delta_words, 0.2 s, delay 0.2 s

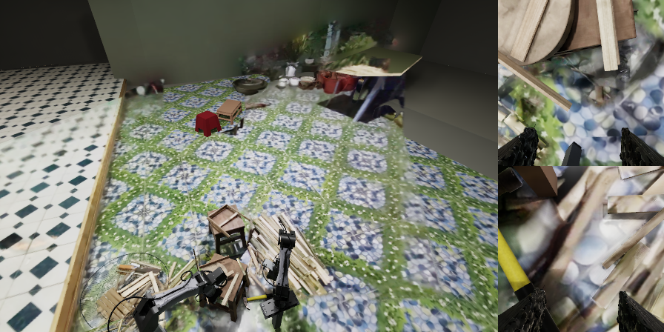R 140 1562 826, -43 89 18, 41 2 91, 49. L -190 1278 570, 4 97 25, 84 10 -53, 55. Camera 1710, 0 61 80, 100 0 0

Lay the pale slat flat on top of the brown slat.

R right 0 tipaway 0 open 1 L left 4 up 2 near 13 tipnear 2 cw 1 open 1
